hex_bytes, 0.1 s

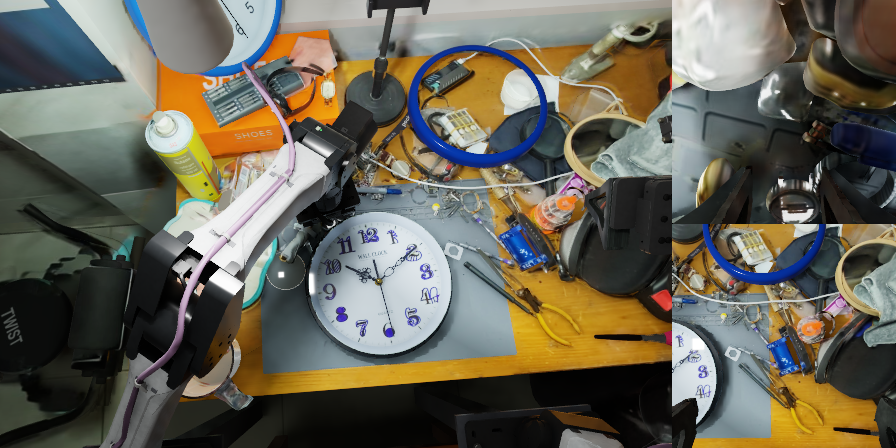R 319 449 156, -4 88 48, 100 1 7, 90. L -20 745 236, -2 100 0, 95 2 32, 34. Camera 760, 0 96 28, 100 0 0

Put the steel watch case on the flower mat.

8008008008008008000007E58018038008008009C4
